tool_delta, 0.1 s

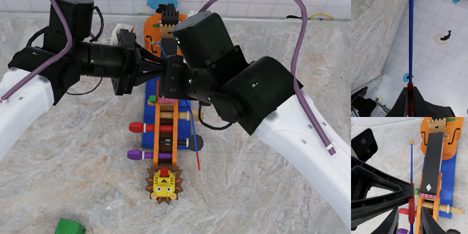R 12 561 381, -36 72 60, 93 34 15, 22. L -6 574 406, 93 34 14, 26 -88 39, 5. Camera 841, 2 88 47, 100 -2 0

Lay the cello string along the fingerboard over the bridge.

R500500500500500500497 L500500500500500500495
